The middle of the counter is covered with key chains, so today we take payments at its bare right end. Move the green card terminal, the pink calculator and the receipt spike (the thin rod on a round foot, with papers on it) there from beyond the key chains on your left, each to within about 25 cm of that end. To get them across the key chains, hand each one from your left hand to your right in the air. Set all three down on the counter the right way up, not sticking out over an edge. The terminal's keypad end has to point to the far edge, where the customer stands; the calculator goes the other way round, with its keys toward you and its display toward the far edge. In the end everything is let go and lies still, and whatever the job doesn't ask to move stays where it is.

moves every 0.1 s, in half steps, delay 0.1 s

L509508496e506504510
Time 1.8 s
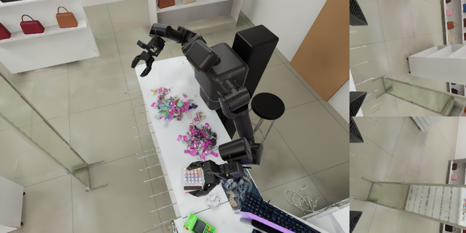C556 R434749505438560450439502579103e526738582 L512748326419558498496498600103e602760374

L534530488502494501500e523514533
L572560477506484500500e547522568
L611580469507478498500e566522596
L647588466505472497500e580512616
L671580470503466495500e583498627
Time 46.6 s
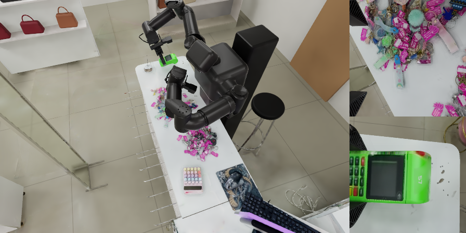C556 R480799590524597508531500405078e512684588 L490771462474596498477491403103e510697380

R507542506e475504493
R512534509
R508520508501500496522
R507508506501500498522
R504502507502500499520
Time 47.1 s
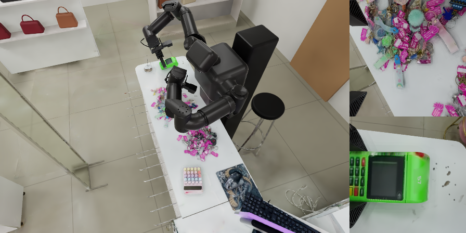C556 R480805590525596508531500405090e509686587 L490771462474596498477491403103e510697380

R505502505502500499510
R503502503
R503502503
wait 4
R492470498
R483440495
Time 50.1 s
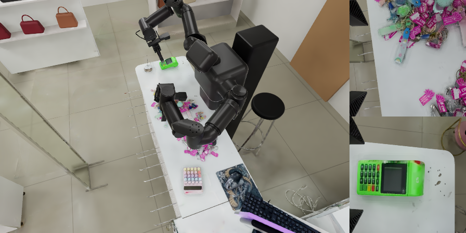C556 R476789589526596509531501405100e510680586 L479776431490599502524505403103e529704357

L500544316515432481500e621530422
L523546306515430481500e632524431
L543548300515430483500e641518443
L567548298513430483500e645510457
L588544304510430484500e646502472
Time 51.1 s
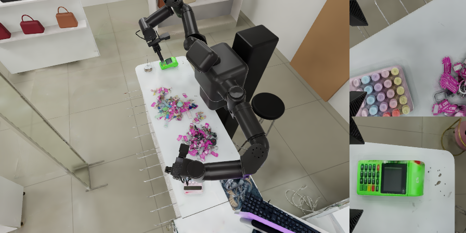C556 R476789589526596509531501405100e510680586 L512793342500598518598503483103e591707340

L600502410500464494500e572480519
L577500435499472496500e554484516
L547500463499484498500e532490510
L520500485498494499500e513494505
L505500495
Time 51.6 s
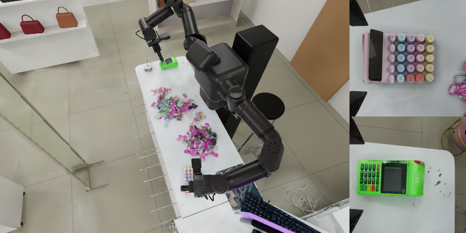C556 R476789589526596509531501405100e510680586 L528793328499598518600500503103e604703343

L502502499
hold
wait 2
L501512498
L499524498
L500532500
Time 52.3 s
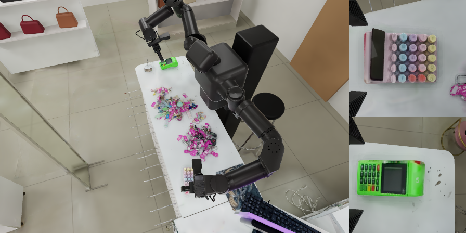C556 R476789589526596509531501405100e510680586 L528795328499599517600501503103e603703342

L499530502
L501528504
L502528507
L503524505
L503518503
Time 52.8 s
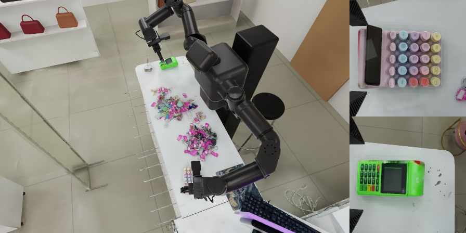C556 R476789589526596509531501405100e510680586 L528802328499598517600501503103e601705342

L501514502
L503514505
L503514505
L503516505
L501516504
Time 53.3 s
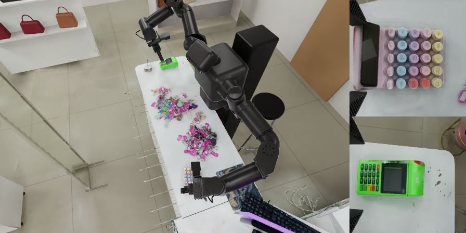C556 R476789589526596509531501405100e510680586 L528805329499598517600501503103e601705342

L501514502
L501510502501500498460
L502506501501500498460
L502504501501500498460
L502504501
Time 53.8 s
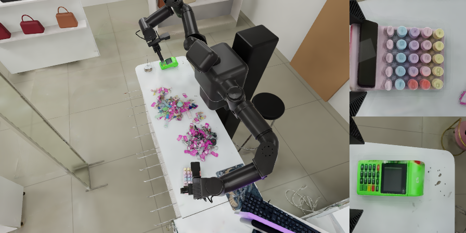C556 R476789589526596509531501405100e510680586 L528806329499598518600500503103e600706341

L501504502
L503492503
L503480503
L501470504
L496476501
L500478506
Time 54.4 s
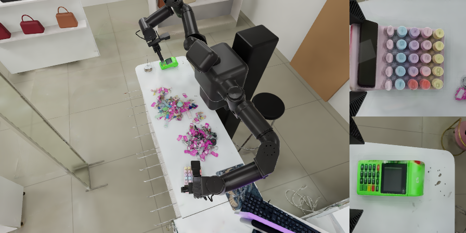C556 R476789589526596509531501405100e510680586 L528802330500598518600499503102e602705342

L505474514
L504472516
L501480511
L501480513
L504476516
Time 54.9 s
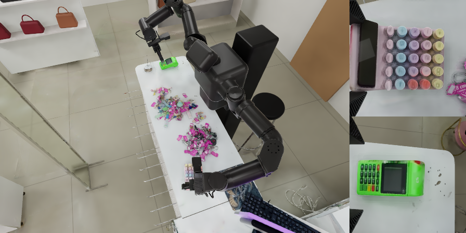C556 R476789589526596509531501405100e510680586 L530798333501598518600499503102e605703343

L504474517
L503480511
L500488506
L499494502
hold
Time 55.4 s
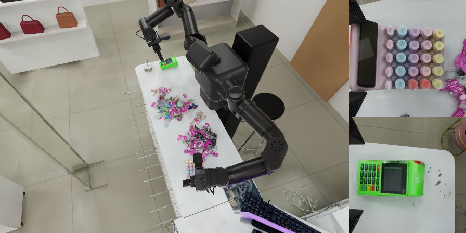C556 R476789589526596509531501405100e510680586 L530794336500598518600499503102e607702344

hold
hold
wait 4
L490500506501502502490e496502499
L464502526503502505490e481508493
L427506558507504506490e458516485
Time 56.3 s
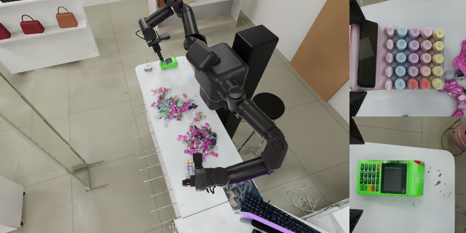C556 R476789589526596509531501405100e510680586 L528794337498598518600501503102e604703343

L397506593513506507490e435524479
L379506626516508510490e417530477
L371502655518510509490e402536481
L378498685521514507490e388542486
L392492710523516506490e379544496
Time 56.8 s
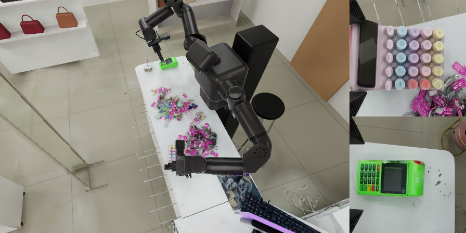C556 R476789589526596509531501405100e510680586 L498794369492595532600508500102e585710340

L415486726522516502490e374544507
L438480732521516499490e371544518
L467474731519518499490e374544531
L495472718517518496490e382540540
L518470701516520494490e392536549
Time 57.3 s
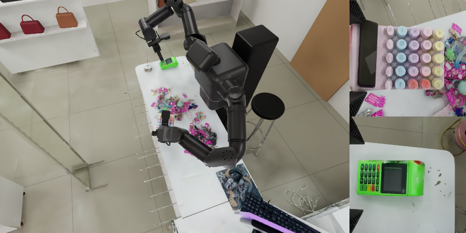C556 R476789589526596509531501405100e510680586 L485789424498588548599507491102e556720344

L531470675512520495490e402532553
L540470649507516496490e416528553
L542474618505514495490e434522547
L535480588505512497490e453516537
L522490551502508499490e473510524
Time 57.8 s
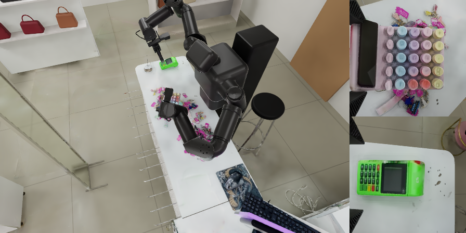C556 R476789589526596509531501405100e510680586 L493783457509585553598503479102e538725354

L510496523e489504510
L502498507
L501500504
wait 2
R504498499498502501500e508496500
R519494490493504502500e524488504
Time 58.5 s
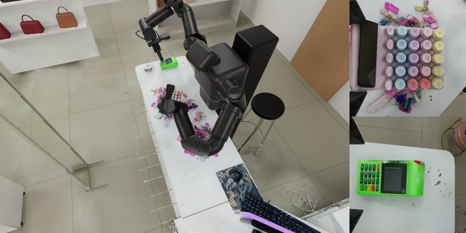C556 R476789589525596508530500405100e513679586 L495782459510584553597503478102e535726357

R538492479489508501500e542482507
R560492460483514502500e564480508
R575494441474518504500e586482510
R586498415466524506500e610492508
R591502381457530507500e625506505
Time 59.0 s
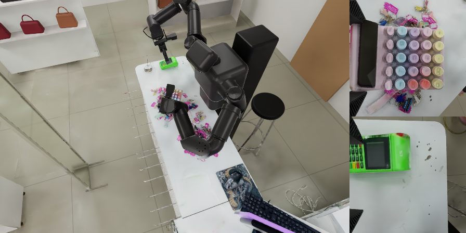C556 R492787576522596486517482403100e529677587 L495782459510584553597503478102e535726357

R583500348448532511500e634524500
R568494315441534514500e639544490
R545478293434536514500e633564483
R521458284430534515500e620578475
R498436291430530517500e605586469
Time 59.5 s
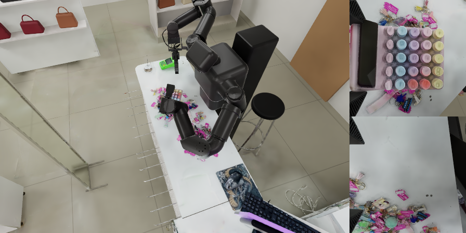C556 R507783529500575434494434425100e560686585 L495782460510584553597503478102e535726357

R485420310433526518500e588586465
R480414346442522516500e569578464
R481424388456516511500e547562469
R486450434473508508500e525538482
R494480474489502503500e508516494
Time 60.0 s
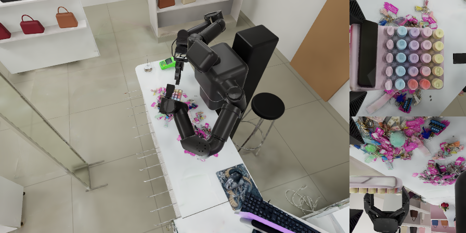C556 R503764495480539410493408461100e577701578 L495782460510584553597503478102e535726357

R498494493
hold
hold
hold
R496512483498500501466
R492520469495500503466
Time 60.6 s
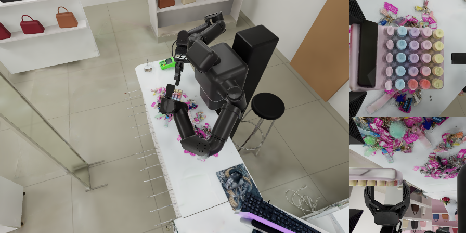C556 R502765493479538410494407463095e577704577 L495782460510584553597503478102e535726357

R495514472495500503471
R496508476498500501488
R496508476
R498508477
R500504485
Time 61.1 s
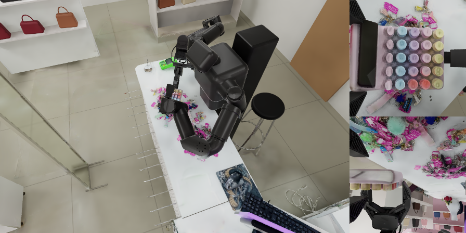C556 R501768487479536409495407465066e575710578 L495782460510584553597503478102e535726357

R499504487
R497504487
R499504487
R499504487
R499504487
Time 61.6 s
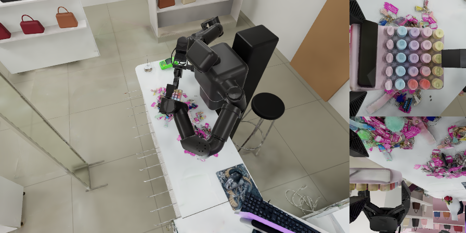C556 R500769484479535409495407465066e574712579 L495782460510584553597503478102e535726357

R499504487
R500504492
R501502496500500500460
R501500498500500500460
R500500500500500500460
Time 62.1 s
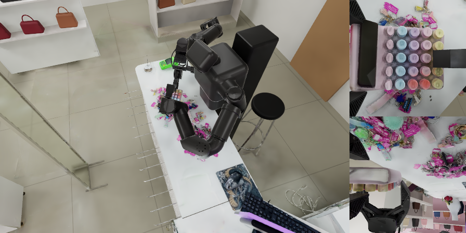C556 R500769482479535409495406465038e573713579 L495782460510584553597503478102e535726357

R500500500500500500462
R501498498500500500473
R501498498500500500474
R501498498500498500474
hold
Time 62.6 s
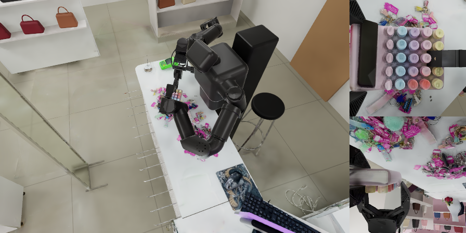C556 R500770482479536409495407464027e573713579 L495782459510584553597503478102e535726357

Re503508495
Re505508495
hold
hold
hold
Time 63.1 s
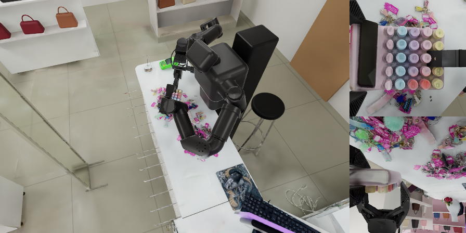C556 R500770482479536409495407464027e573714579 L495782459510584553597503478102e535726357

L500500500500500500514
hold
hold
hold
hold
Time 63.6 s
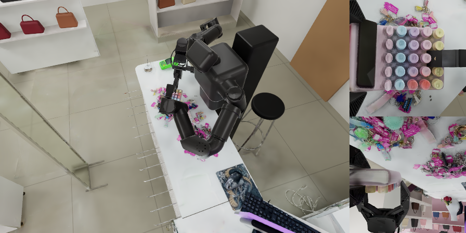C556 R500769482479536409495407465027e573714579 L495782459510584553597502478103e535726357

L498490493
L497480487
L494472482
R499502502 L493472480
L493472480
L493474480
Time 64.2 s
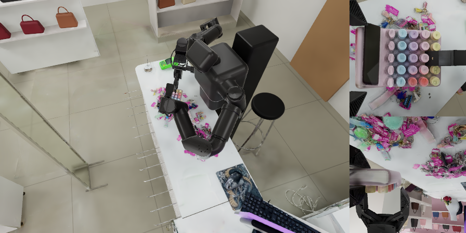C556 R500769482479536409495407465027e573714579 L494776456510584553597502477103e536724355

L494476482
L497486489
L497496495
hold
hold
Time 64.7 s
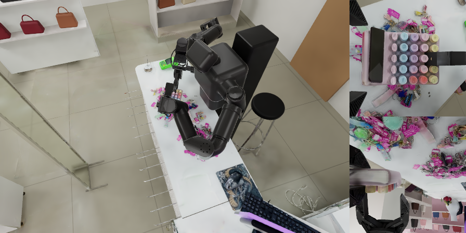C556 R500769482479536409495407464027e574714578 L494774454510584553597503478103e536722354

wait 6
R485506525495510497490
R469510550489520493490
R465516565492524492490
R467512564494522492490
R469512562496522493490
R469512564496524493490
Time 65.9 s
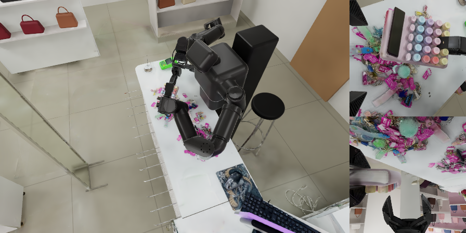C556 R492772496464531412484405473027e577713576 L494774454510584553597503478103e537722354

R471512565496524493490
R470512567497524495490
R470512567499524496490
R472512567502526494490e509474496
R474510568501526496490e509470498
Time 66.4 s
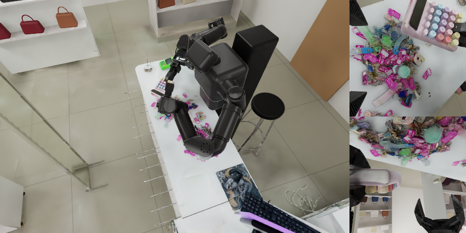C556 R484775513447531421474406480027e581710573 L494774454510584553597503478103e537722354

R479512567501524496490
R479512567503524497490
R478510569503524497490
R478512569503524497490
R478512569504524499490e504478499
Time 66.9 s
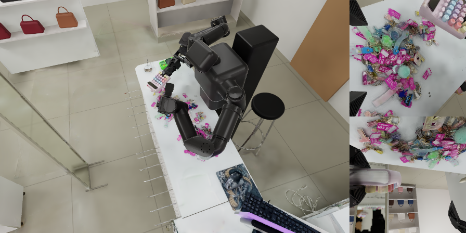C556 R478777530432535435468407484027e584706572 L494774454510584553597503478103e537722354

R480510569504526499490e502474499
R485514566505524497490
R485514566506524500490
R482512568506526500490
R481510567504526501490e500484500
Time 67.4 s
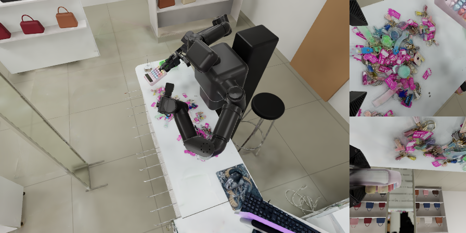C556 R473780548420538454464408486027e586703570 L494774454510584553597503478103e537722354

R481508565505524503490e497482505
R491526551504518499490
R491534541502516499490
R494542521502510501490
R497546503e479514519
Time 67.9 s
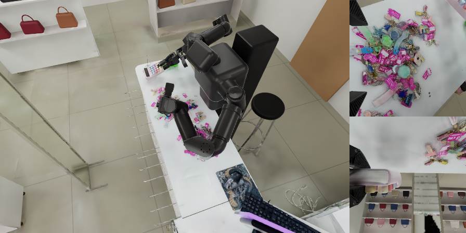C556 R470786560413539469463408488027e585704570 L494774454510584553597503478103e537722354

R499538498e473504526
R503532495
R510526501500500492515
R514522504503500488515
R519524505505498487520
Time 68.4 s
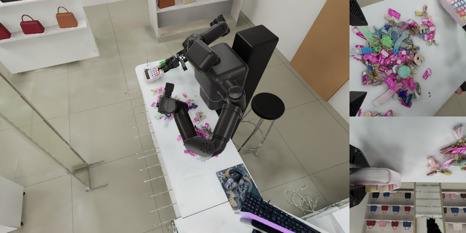C556 R471794561414542470459409488036e582704573 L494774454510584553597503478103e537722354

R519522505505498487512e486474513
R517522506503500488511e486476515
R520524503503500488507
R522522504503500490507
R524516504502498492500
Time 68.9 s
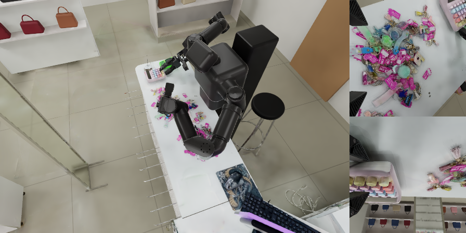C556 R475799562419551472451414485053e581699574 L494774454510584553597503478103e537722354

R531488508
R536458511
R534432513
R530422512e503408480
R518452509e494436490
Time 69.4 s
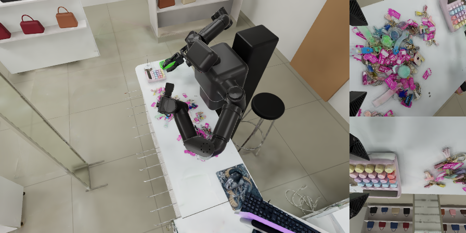C556 R482787564419551471451414485055e583690572 L494774454510584553597503478103e537722354

R512490503
hold
hold
hold
hold
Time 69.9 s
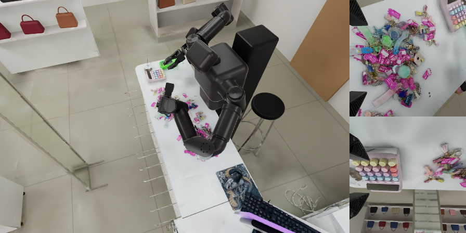C556 R483785564420553471450415483055e582684571 L494774454510584553597503478103e537722354

hold
hold
hold
hold
hold
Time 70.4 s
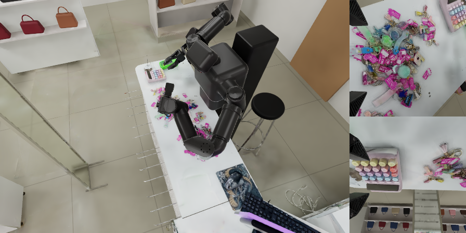C556 R483785564420553471450415484055e582684571 L494774454510584553597503478103e537722354

hold
hold
hold
hold
hold
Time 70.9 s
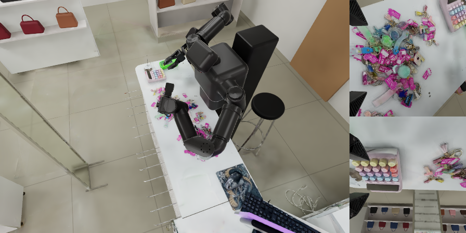C556 R483785564420553471450415484055e582684571 L494774454510584553597503478103e537722354

done
